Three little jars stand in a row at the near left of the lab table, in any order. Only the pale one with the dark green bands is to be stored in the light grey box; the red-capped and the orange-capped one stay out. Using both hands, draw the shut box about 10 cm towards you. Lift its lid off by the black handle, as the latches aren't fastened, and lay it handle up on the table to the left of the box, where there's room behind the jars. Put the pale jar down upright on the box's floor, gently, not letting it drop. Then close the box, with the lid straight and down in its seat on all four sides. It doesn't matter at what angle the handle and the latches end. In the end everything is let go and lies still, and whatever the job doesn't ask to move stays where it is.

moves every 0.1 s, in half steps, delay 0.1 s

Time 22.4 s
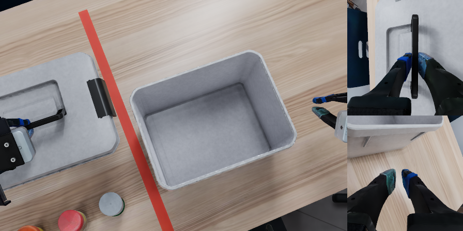C575 R554680305428557540506448585007e591604254 L443663293544569557530549418007e419610211

L495556496
L503554499
L507560505
L509582499e529550518
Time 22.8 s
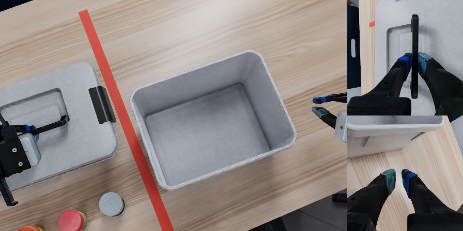C575 R554680305428557540506448585007e591604254 L442674293544569557530549418007e421615214

L509564493e524542510
L512560498
L509564504
L508564501
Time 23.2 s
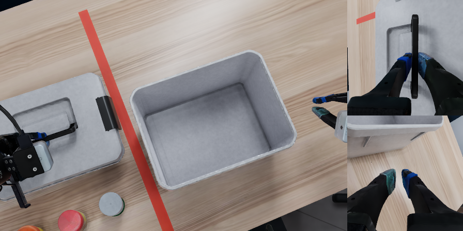C575 R554680305428557540506448585007e591604254 L442687293544569557530548418007e426622218

L510556496
L510550497
L504536500e529526514
L504528495e524522505
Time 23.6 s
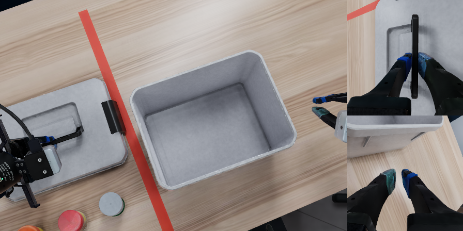C575 R554680305428557540506448585007e591604254 L443697293544570556529549417007e432627223

L504514495498498499529
L504508495498498499529
L500506496497500501522
L496508494497500501505
